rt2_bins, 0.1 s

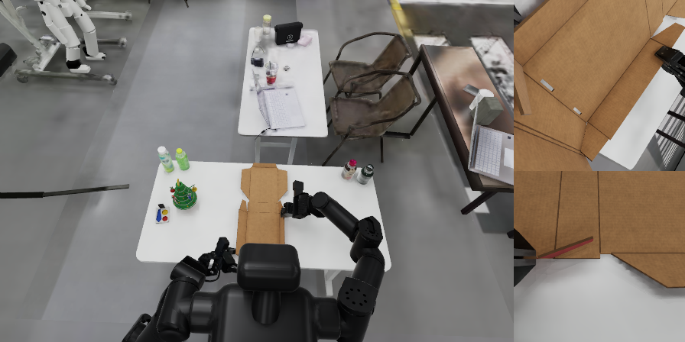R 512 -102 45, 17 34 -92, 0 -94 -35, 3. L 290 79 26, 31 -80 -52, -77 -53 36, 107. Camera -103 28 1376, 55 1 -84, 3 -100 1

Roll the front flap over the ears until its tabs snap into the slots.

0 128 130 129 114 128 128 255 129 127 129 126 130 119 12
